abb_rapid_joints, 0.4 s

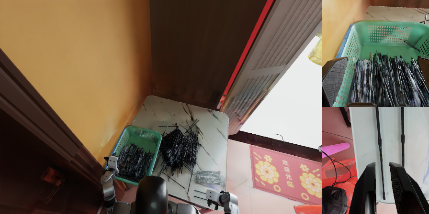R joints 32 -59 -25 5 -7 -13 71, 93 -345 46, 11 23 -97, 95 -33 3, 15. L joints -10 22 35 -47 -11 71 -39, 301 219 193, 92 -22 -31, -23 -97 2, 82. Camera -56 -18 1102, 64 0 -77, 2 -100 1
T_ROB_R: MoveAbsJ [32.1,-58.8,-24.8,4.6,-6.8,-12.6,71.0], vmax, fine, tool0;
T_ROB_R: g_MoveTo 14.8;
T_ROB_L: MoveAbsJ [-10.0,21.6,34.8,-47.1,-11.3,70.7,-38.7], vmax, fine, tool0;
T_ROB_L: g_MoveTo 82.2;

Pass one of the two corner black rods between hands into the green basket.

T_ROB_R: MoveAbsJ [29.2,-60.2,-20.4,5.4,-11.8,-11.7,69.6], vmax, fine, tool0;
T_ROB_R: g_MoveTo 13.5;
